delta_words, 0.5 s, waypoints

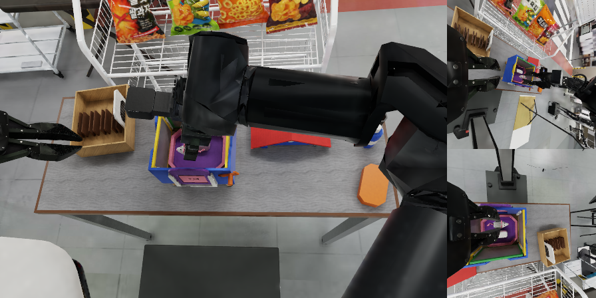R -158 668 275, -31 95 3, 5 -1 100, 23. L -370 555 250, 68 71 16, 23 0 -97, 18. Camera 839, -11 92 37, 99 12 0

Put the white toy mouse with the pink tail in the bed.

R right 1 down 67 near 3 tipnear 1 close 23 L right 0 open 1
